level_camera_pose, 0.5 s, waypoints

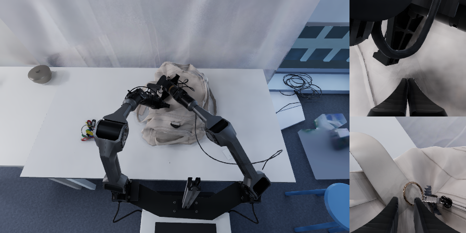R -61 842 711, -37 52 77, 58 -52 63, 16. L -74 848 568, 45 83 34, 85 -28 -44, 0. Camera 945, -1 86 51, 100 1 0
R485710428463552577558448563016 L482712392545583534585472456000

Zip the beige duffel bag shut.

R498692423462549579559447561016 L482716390544585529585472455000
